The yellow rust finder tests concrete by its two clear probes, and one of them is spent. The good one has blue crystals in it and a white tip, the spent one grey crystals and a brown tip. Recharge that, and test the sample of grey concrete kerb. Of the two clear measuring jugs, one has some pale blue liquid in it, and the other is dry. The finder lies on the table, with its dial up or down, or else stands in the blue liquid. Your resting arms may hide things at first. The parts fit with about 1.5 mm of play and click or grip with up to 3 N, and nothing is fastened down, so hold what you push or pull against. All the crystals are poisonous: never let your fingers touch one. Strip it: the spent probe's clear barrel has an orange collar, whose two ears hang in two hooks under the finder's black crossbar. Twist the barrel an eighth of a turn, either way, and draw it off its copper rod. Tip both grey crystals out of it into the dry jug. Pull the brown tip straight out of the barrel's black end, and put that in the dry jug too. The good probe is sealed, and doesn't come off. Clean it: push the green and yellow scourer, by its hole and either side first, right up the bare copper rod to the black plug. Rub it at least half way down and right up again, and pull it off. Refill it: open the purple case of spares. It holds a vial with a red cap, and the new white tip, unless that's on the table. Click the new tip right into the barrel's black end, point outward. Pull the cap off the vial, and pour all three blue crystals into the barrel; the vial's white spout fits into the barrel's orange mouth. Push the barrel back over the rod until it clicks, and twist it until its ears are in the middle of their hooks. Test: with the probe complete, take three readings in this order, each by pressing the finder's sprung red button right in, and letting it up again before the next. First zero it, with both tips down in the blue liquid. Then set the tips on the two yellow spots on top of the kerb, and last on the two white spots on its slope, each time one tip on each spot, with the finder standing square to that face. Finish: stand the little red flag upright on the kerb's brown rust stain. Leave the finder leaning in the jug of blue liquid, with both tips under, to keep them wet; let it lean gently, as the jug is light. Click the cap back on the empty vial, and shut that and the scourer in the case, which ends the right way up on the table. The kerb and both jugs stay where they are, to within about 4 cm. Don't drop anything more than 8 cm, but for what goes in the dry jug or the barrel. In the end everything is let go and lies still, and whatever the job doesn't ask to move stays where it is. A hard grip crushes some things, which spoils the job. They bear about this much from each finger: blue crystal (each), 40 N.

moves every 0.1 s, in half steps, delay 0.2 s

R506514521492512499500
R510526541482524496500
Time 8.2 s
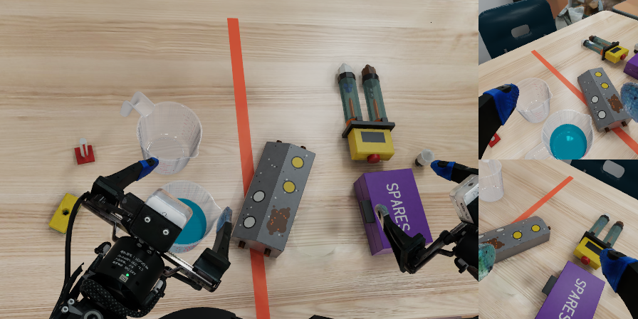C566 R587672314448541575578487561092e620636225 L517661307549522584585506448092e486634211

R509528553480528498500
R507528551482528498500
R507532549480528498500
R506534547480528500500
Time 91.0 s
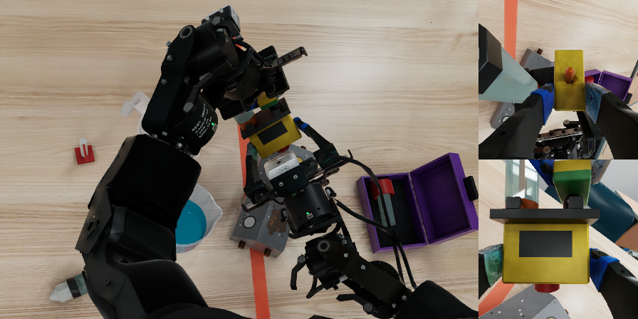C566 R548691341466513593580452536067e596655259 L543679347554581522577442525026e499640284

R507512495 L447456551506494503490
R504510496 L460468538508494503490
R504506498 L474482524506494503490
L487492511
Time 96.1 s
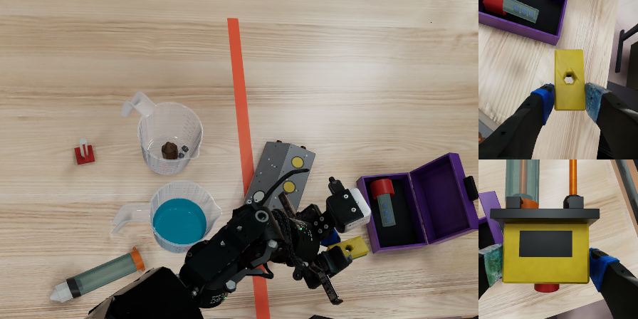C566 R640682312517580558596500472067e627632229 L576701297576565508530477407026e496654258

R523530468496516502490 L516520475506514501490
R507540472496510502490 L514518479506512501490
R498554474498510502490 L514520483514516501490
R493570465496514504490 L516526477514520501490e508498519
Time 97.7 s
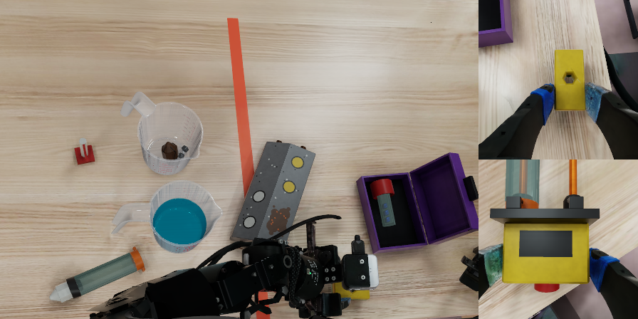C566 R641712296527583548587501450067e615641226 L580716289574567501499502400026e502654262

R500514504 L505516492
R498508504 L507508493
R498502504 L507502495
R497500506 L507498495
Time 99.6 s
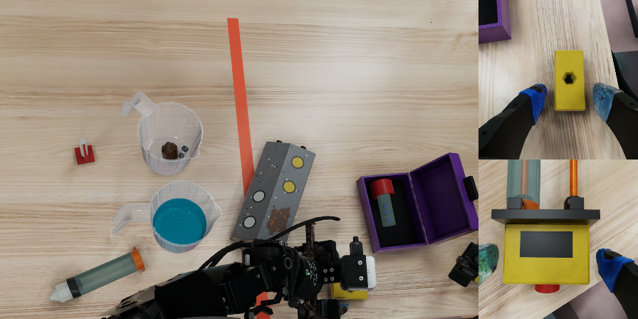C566 R641714296527583549587501450089e614642227 L581718288575566501500501400044e504654262

hold
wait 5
R488458483498498500500 L480464502494494497500
R473416467498496500500 L457428504488490495500
R456398474494490501500 L450414521483484490500
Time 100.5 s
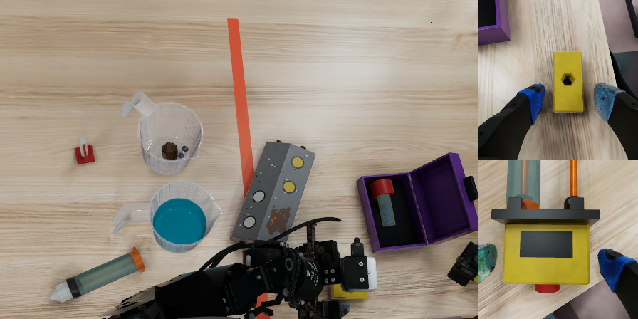C566 R639711296526583549588501452089e615640225 L581716288575566501501500400044e501654261

R438398492492482503500 L455414534477478488500
R426408521490474503460 L463418547477476486506
R424420537486470501460 L465422553477476488506e458476520
R431446552486470501460 L471434556479478490500e463474533
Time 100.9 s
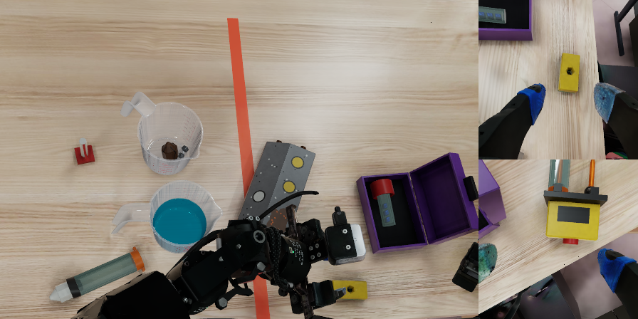C566 R628693292520587544592499460076e619633220 L572699293580560501514483403047e492651259

R435470554486472501475 L474444562484482495500
R450484544486478499487e512538567 L481456550486486495500
R454498542484480499500e499544570 L480454558489484493500
R452514546484478502500 L480454562485482493500
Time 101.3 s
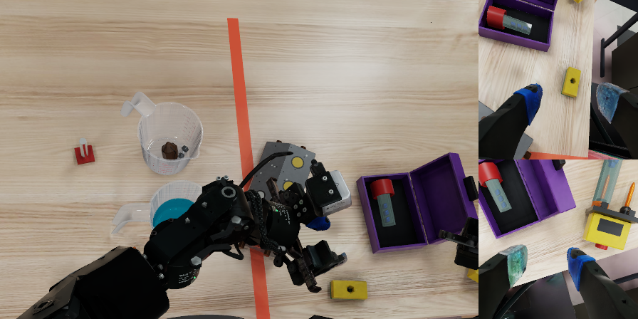C566 R616685302513592538598495479032e626635232 L568688301584554502524465409050e487648262

R460518540484480500500 L480458562487482493500
R468528537484482497500 L478464560486484495500e491480533
R466542537482480494500 L478466560483484492500e493480533
R469546535480480496500 L476470558484484495500
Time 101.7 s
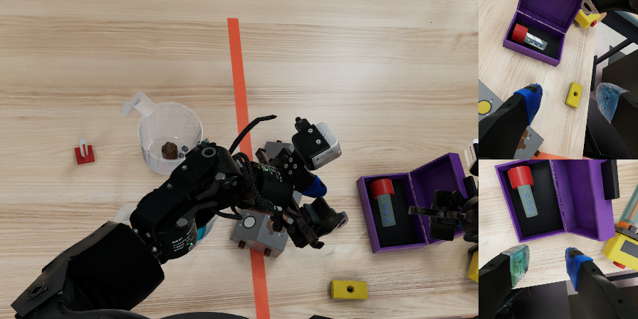C566 R607688310507595529600494494031e625641246 L566679311587549505531453418050e486646266

R480526518488490499500 L483484537492490499500
R489524511492494497500 L482486522496492498500
R487532509490492497500 L478488516492492495500
R487532513492492499500e493502531 L476492518492492497500
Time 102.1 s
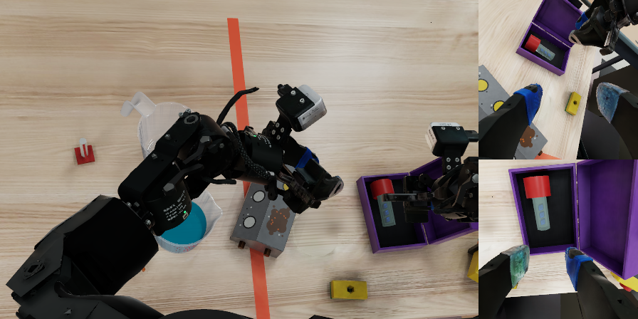C566 R603695315507597522600491504031e622645256 L563675317588547507535445424050e485644270

R491526511494494497500e499496528 L478494516494492499500
R495520508494496497500 L483492514496494498500e505508490
R497516508496498498500 L485492513496494498500e507510489
R495514508496498500500 L489494509496494496500
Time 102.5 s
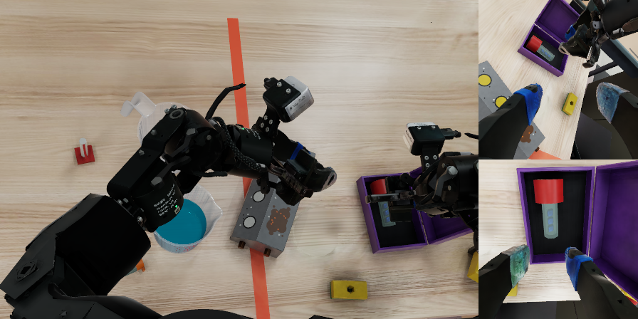C566 R600701317508598517599491510031e620645260 L559674320588546509538441428050e484644269

R491514505496496500500 L494496503496496498500
R495512508496496500500 L491496507496496498500
R495512508e502494518 L489494507496496498500
R497508506e506492517 L491496505e513512491
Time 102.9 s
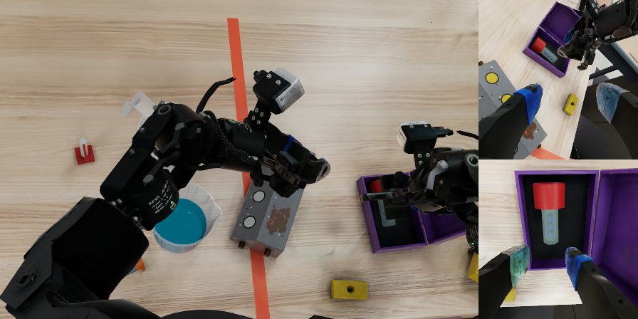C566 R599703318508599514599491512031e619646263 L558673321589545510538439430050e485645268

L493498505e513512491
R506500501 L502496504
hold
hold
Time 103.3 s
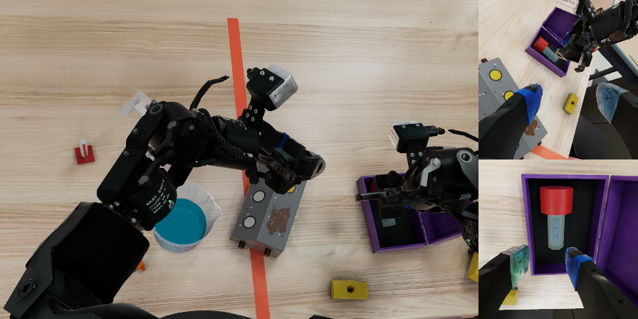C566 R598705319507599514599491514031e620645265 L557673321589545511540438432050e486646267

hold
hold
hold
hold
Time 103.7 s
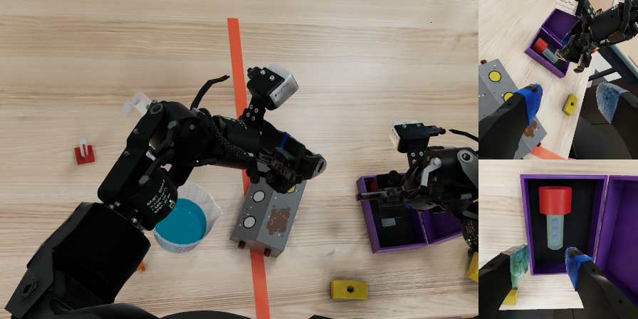C566 R598704319507599514599491513031e619645265 L557672321589545511540438432050e486646267

R506518505
R509534507
R510540503496500498500
R502528500
R500522502
R500520502
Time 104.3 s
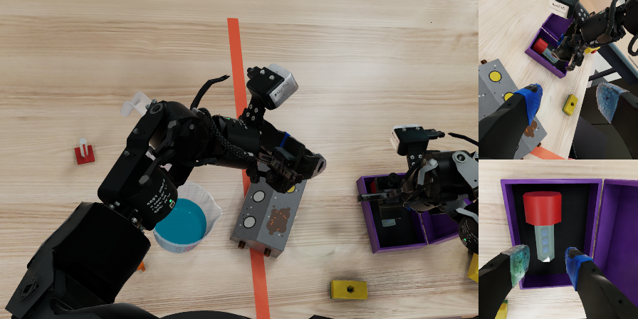C566 R601711320509599513599490512031e618646265 L557672322589545511540438432050e486646267

R498520500
R498512500
R498510500
R498512502
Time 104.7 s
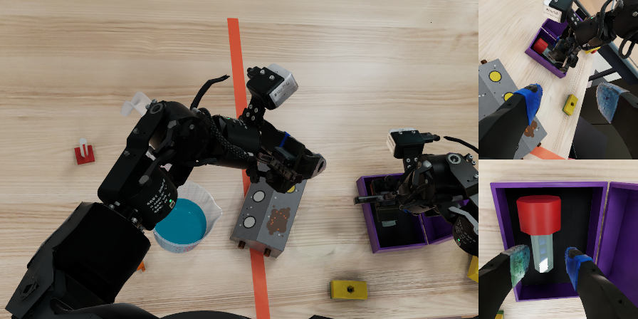C566 R601714320509599513599490512031e617647266 L557672322589545511540438432050e486646267

R498516500
R498516500
R498510500
hold
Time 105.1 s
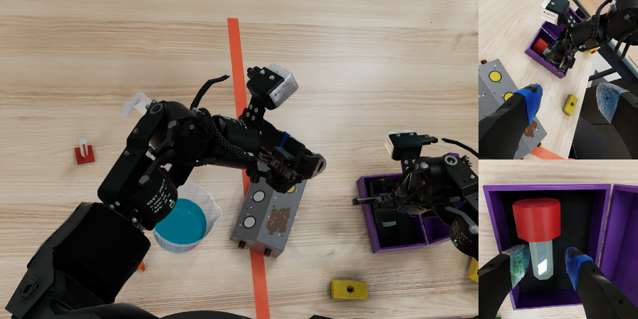C566 R602716321509599513599490512031e616647266 L557672322589545511540438432050e486646267

R498502498500498502469
R496502498500498502469
R498502498500500500481
R498500498500500500481
